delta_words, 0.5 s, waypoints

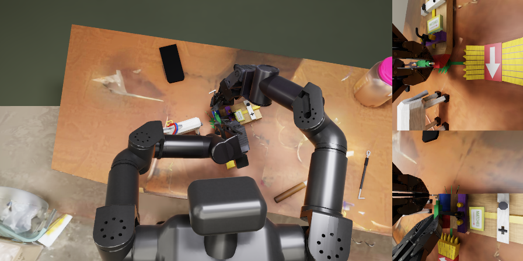R 87 1204 517, -42 90 -13, 34 2 -94, 8. L 111 1244 457, -19 82 54, -94 0 -33, 13. Camera 1315, 1 95 32, 100 -1 0

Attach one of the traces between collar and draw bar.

R right 5 down 1 near 4 tipnear 1 cw 1 tipleft 2 close 8 L left 1 away 1 tipaway 0 close 13
